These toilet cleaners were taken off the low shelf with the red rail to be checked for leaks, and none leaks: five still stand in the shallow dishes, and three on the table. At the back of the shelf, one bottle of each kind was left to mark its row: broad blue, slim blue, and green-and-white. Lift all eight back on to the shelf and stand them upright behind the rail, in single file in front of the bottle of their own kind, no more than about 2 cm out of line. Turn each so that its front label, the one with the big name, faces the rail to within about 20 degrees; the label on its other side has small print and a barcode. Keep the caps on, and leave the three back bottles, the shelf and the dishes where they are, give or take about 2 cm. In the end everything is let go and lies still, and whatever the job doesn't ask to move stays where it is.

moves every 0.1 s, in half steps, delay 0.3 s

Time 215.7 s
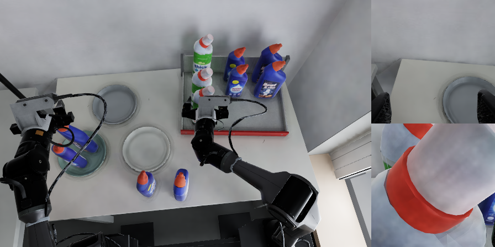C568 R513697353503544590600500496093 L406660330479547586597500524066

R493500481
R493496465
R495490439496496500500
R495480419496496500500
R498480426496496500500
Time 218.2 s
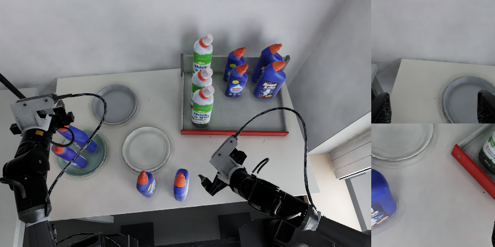C568 R517693294456577545565494575093 L406660330479547586597500524066

R453500460499470518500
R454496468499476518500
R456492474498482520500
R456490478498484520500
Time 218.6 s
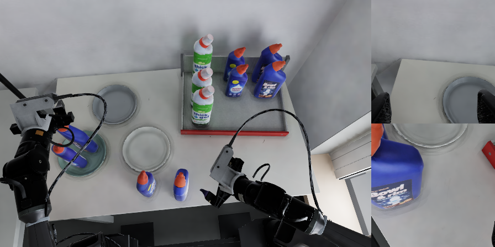C568 R516696286449579535551495586093 L406660330479547586597500524066

R455490480498486520500
R455490482496486520500
R457490482496488520500
R457490482496488520500
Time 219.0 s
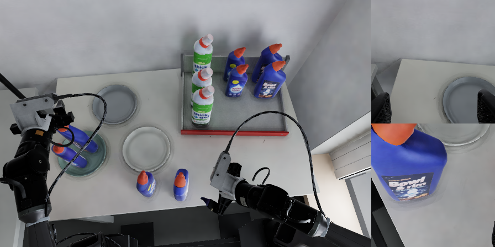C568 R515697282446579529543496590093 L406660330479547586597500524066

R459490489498492520500
R460488495498496520500
R462486501497500518500
R462484503497500518500
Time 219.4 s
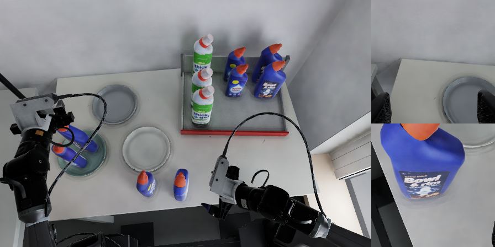C568 R515698279443579524534496594093 L406660330479547586597500524066

R462484503497502518500
R462486503497502518500
R465486505499502516500
R471488506499502514500
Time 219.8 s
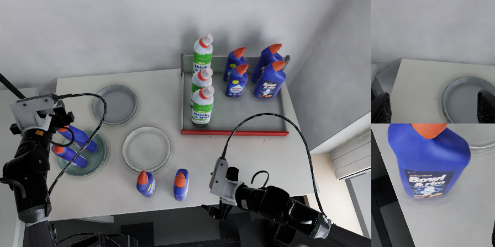C568 R514698278442578522532497595093 L406660330479547586597500524066

R482490505501502510500
R490492503502502506500
R496496504
hold
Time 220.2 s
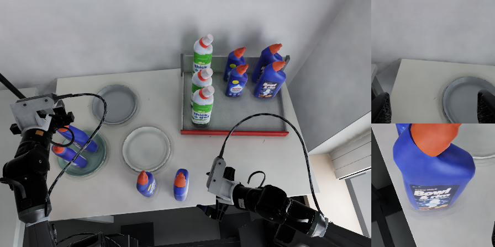C568 R511697278438575522533500594093 L406660330479547586597500524066

hold
hold
hold
R487502507
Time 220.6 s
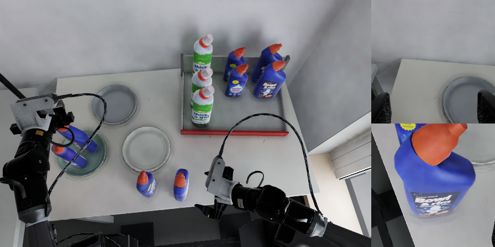C568 R510696278437574522533501594093 L406660330479547586597500524066

R475506512
R456510519
R442512521
R436518523
R436522525
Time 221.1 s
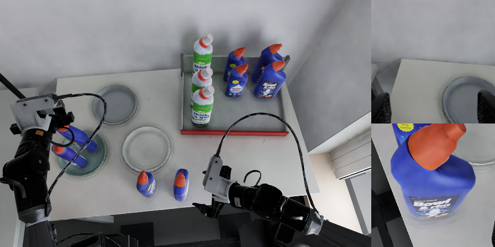C568 R507698279437575522534501594093 L406660330479547586597500524066

R448528524
R458528523504498504500
R473520516504498504500
R485518509504498504500
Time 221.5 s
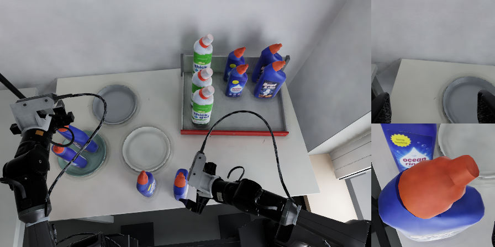C568 R497703283438575522535502594093 L406660330479547586597500524066

R496518506
R500520504
R502518504
R504516504
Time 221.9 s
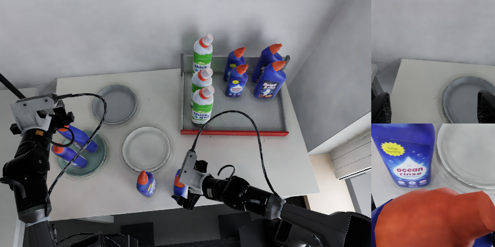C568 R492707285437574522534501594093 L406660330479547586597500524066

R506516502
R508514501
R508514501
R508508501
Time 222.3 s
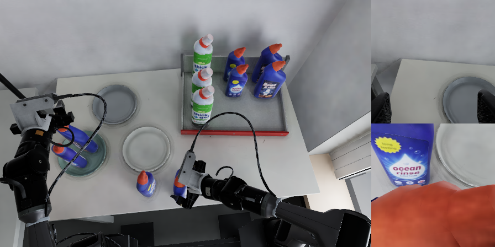C568 R492710286436574522534501594093 L406660330479547586597500524066

R506502500
R506498500
R508496499
R508496499
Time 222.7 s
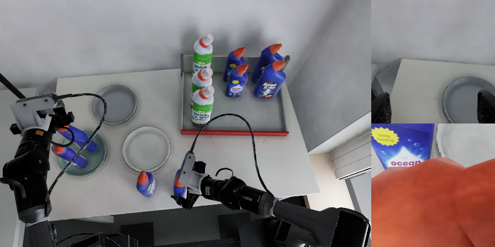C568 R492713286437574522534501594093 L406660330479547586597500524066

R508496499
R506494498
R504494498
R502494498
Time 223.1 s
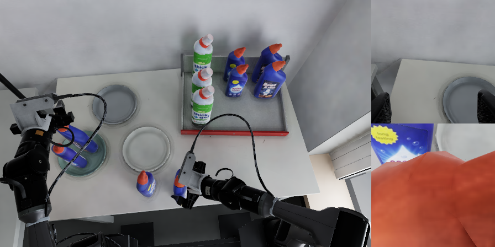C568 R492714286437574522534501594093 L406660330479547586597500524066

hold
hold
hold
hold
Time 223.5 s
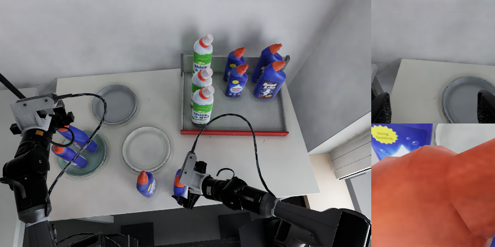C568 R492713286436574522534500594093 L406660330479547586597500524066

hold
R500502500500500498472
R500500500500500500472
R500500500500500500477
R500500500500500500477
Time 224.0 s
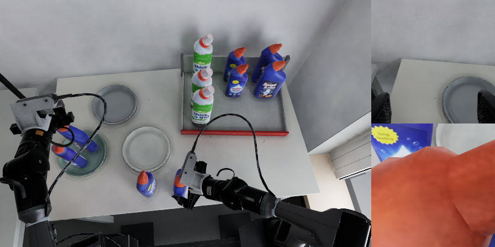C568 R492713286436574522533500594093 L406660330479547586597500524066

R500500500500500500477
R500486500
R500470500
R498448500
R496428502502502504490
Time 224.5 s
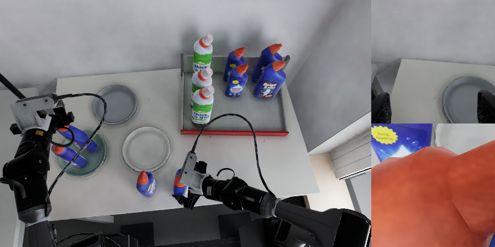C568 R492713286436574522534501594088 L406660330479547586597500524066

R489420507505502510490
R481414514509502517490
R477422516511502519490
R476434518511502519490
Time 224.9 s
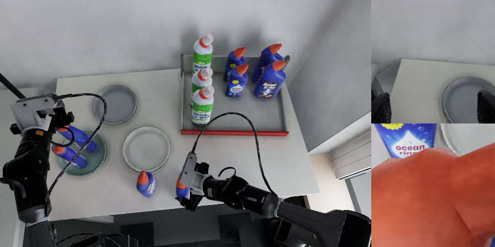C568 R495713284441579518533503594088 L406660330479547586597500524066

R479444516511502519490
R479448516511502519490
R477448516511502517490
R478448518511502517490
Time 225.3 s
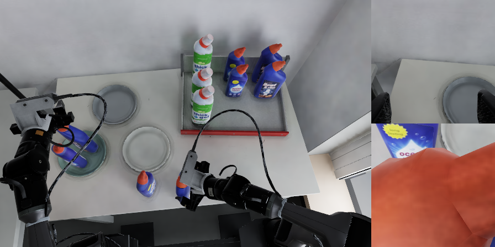C568 R495708284442579518533503594088 L406660330479547586597500524066

R481454516511502517490
R485466513507502513490
R491482507505502508490
R496492504
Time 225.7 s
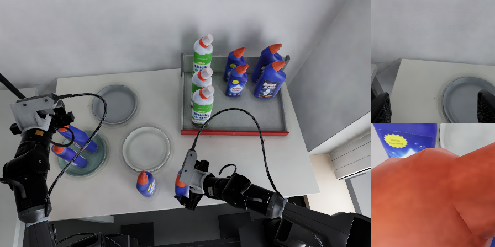C568 R494705285439577520533502594088 L406660330479547586597500524066

hold
hold
hold
hold
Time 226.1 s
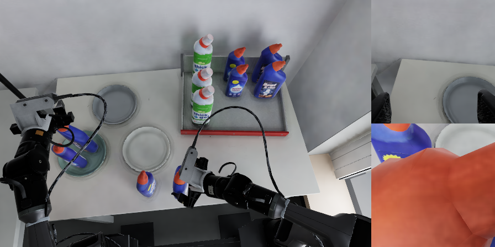C568 R492702286436574522534501594088 L406660330479547586597500524066

R519498518500508500490
R537494537500516498490
R554494557500526498490
R565496563498530496490
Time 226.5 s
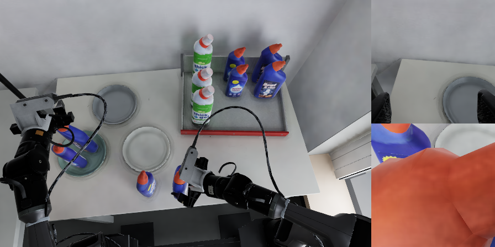C568 R492702286436573522534501594088 L406660330479547586597500524066

R565498561498530496490
R567500562496532496490
R567500562496532496490
R562500557496530496490
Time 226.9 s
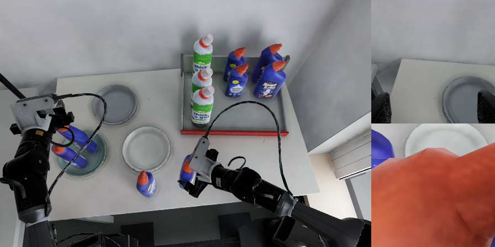C568 R500699296439572532547501588088 L406660330479547586597500524066

R562498557498530496490
R561496559498532498490
R554492555500530498490
R555490559500530498490
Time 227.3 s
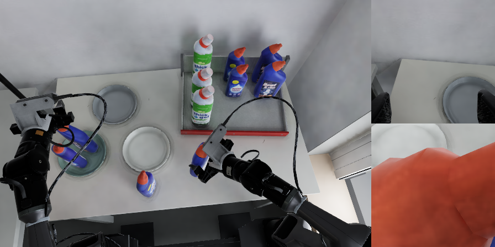C568 R510698305446573542562501578088 L406660330479547586597500524066

R559490561500532498490
R555494559498530498490
R559496559498530496490
R561500563498532496490
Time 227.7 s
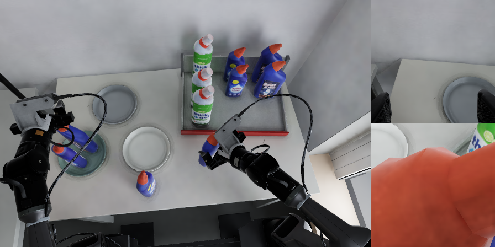C568 R519696314454573551575502566088 L406660330479547586597500524066

R559502561498530496490
R561504563498530496490
R565504563498530496490
R563504561498530496490
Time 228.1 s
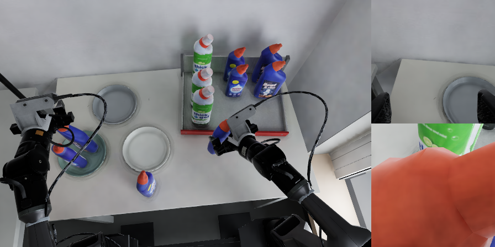C568 R528694324463572558586502552088 L406660330479547586597500524066

R567506562498530496490
R569506564498532496490
R569506560498530496490
R571508560498530494490
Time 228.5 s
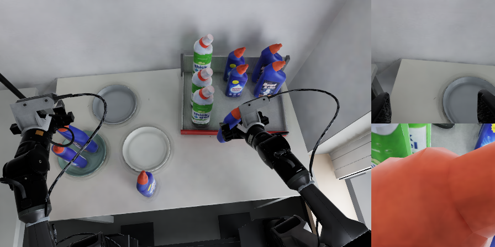C568 R537694333474573563593503536088 L406660330479547586597500524066

R573510560500530494490
R573510560500530494490
R576512558500530496490
R576510558502528496490
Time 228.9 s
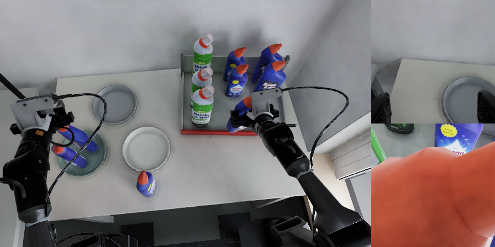C568 R547695343485573566598503519088 L406660330479547586597500524066

R578508558502528494490
R580508559502526494490
R580508559502524494490
R578508554502522494490
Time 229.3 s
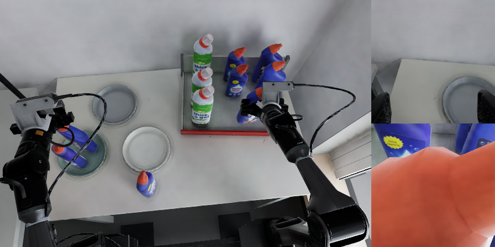C568 R559698352497574567600503501088 L406660330479547586597500524066

R574508548502520494490
R567504542503516492490
R558498533503512492490
R537492519503506492490
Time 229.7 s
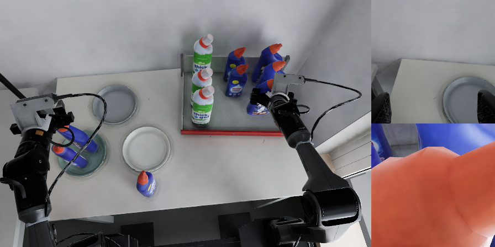C568 R570702361506575566599504486088 L406660330479547586597500524066

R521486508503502492490
R512482501503500492490
R510480499503500492490
R510480499503500492490
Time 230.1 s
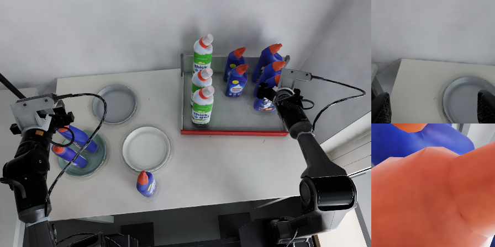C568 R577705366511575565598503479088 L406660330479547586597500524066

R510482497503498492490
R508496497502498494490
R506508496
R504510496
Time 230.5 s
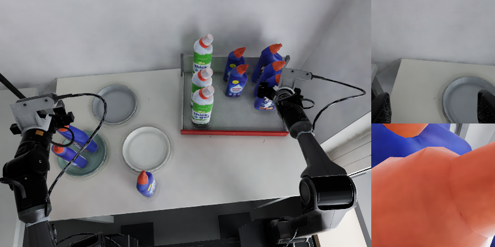C568 R577705367512574566598503479088 L406660330479547586597500524066

R504516494
R504518494498502500490
R502522496
R502524496
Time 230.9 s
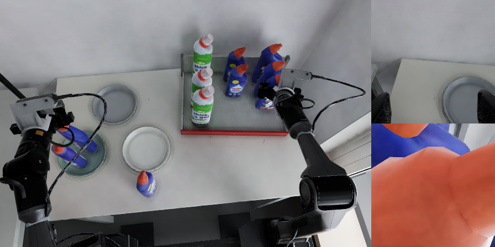C568 R578705367513573567598501480088 L406660330479547586597500524066

R502522496
R500524494
R500524494
R500522494
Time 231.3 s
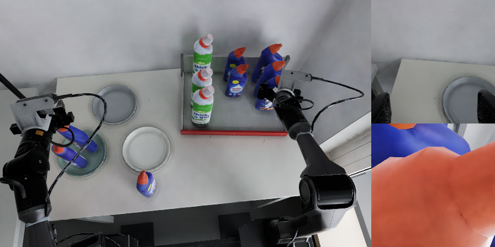C568 R578706367513573567598501479088 L406660330479547586597500524066

R500518494
R500514494
R502512496
R500512494
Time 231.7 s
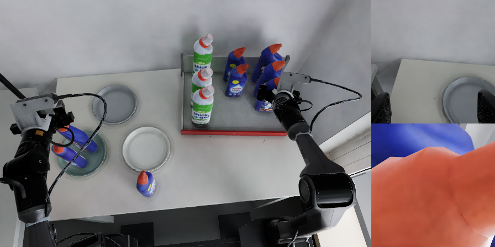C568 R578709367513573567598501479088 L406660330479547586597500524066

R500510494
R502510494
R502510496
R502510496
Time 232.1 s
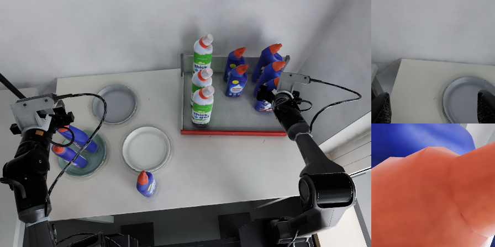C568 R578709367513573567598501479088 L406660330479547586597500524066

R502508496
R500508496
R502508496
R502508496
R500508496
R500506496
R502506496
R502506496
R500506496
R502506496
R502506496
R500506496
R502504498
R502504498
R500506498
R500504498
R502504498
R500504498496500500514
R500504498496500500506
R502504498496500500505
hold
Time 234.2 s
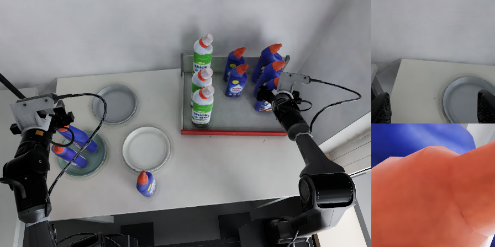C568 R578709367513573568598501480088 L406660330479547586597500524066

hold
R500498504
R500488504
R498478504
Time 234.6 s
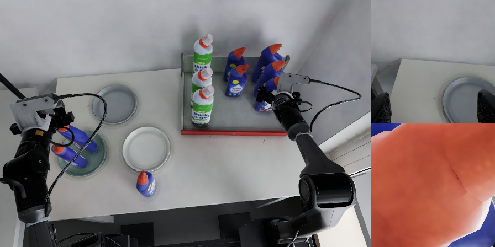C568 R578710366513574566598500480093 L406660330479547586597500524066

R494462504502500500500
R488450503
R480442496
R475434492
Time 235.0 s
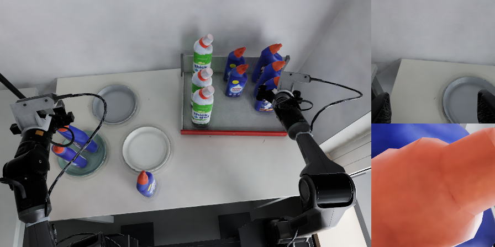C568 R578708367513574566598500480093 L406660330479547586597500524066

R472444476506498500500
R473458462
R472476444
R474492430502496500500
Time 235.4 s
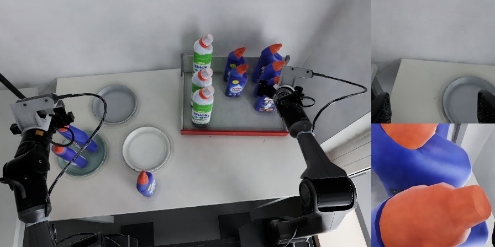C568 R576700366514574566598500479093 L406660330479547586597500524066

R458502430504486500500
R443508435506478502500
R438508449508474503500
R430510452512470505500
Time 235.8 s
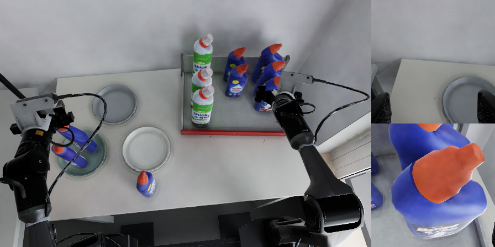C568 R572696357512573567598502480093 L406660330479547586597500524066

R424512452514466505500
R427512456511468507500
R425512456513466507500
R421512455513464507500
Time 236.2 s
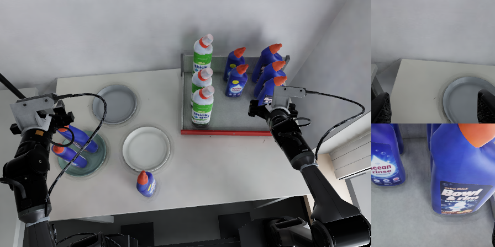C568 R564697347502570571600504493093 L406660330479547586597500524066

R429512460514468505500
R427512460514466505500
R423512456516464505500
R435510463514468505500
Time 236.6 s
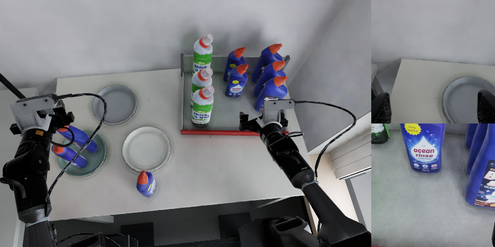C568 R553698339488566574599507510093 L406660330479547586597500524066

R431510460516468505500
R425512458516464505500
R435510465514470505500
R433510462514468505500
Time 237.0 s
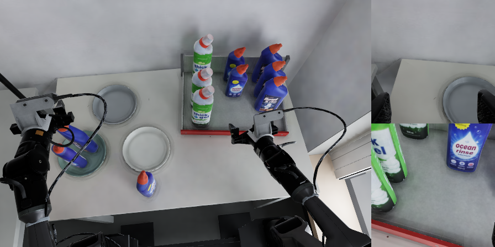C568 R544700332474560575596507527093 L406660330479547586597500524066

R427510458516464505500
R433510462514468505500
R429510458513466507500
R425510454513464507500
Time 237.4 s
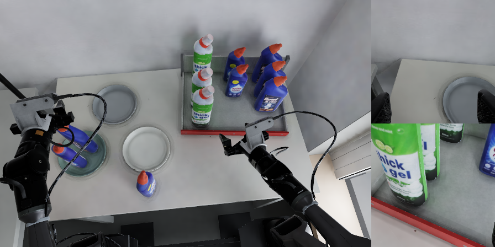C568 R536701326463556574591507540093 L406660330479547586597500524066

R431510456511468509500
R430510452509468511500
R426512448509468513500
R430514450507470513500
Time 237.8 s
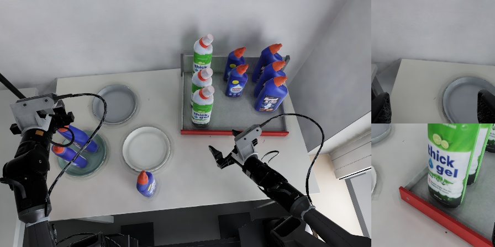C568 R526703318447549569581504559093 L406660330479547586597500524066

R428516450505470514500
R426516448503470514500
R426516446503470514500
R426514444505472516500
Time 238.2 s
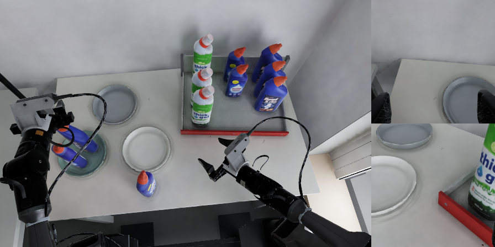C568 R516704309434543561569503572093 L406660330479547586597500524066

R424514442505472516500
R424512442507472519500
R447508462505482514500
R449506462505484514500
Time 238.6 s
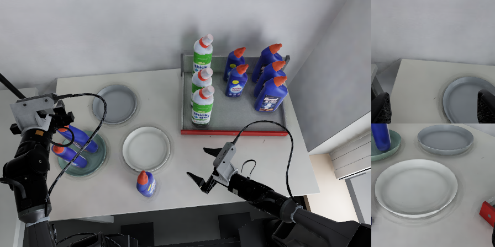C568 R505706300422538550555504583093 L406660330479547586597500524066

R445506459507484515500
R443508455507484515500
R449502462507486515500
R466498479505492512500
